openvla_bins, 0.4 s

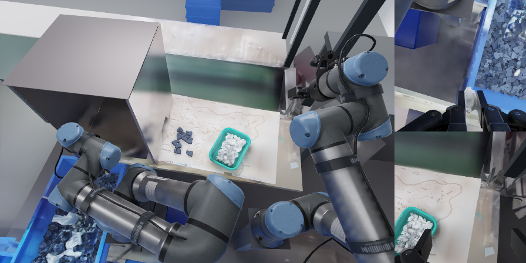R 382 -121 780, 3 5 100, 100 2 -3, 88. L -389 166 928, 1 52 85, -99 13 -7, 15. Camera 1035, 0 -52 -85

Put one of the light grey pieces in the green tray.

128 128 128 128 128 128 255 145 122 131 128 140 147 0
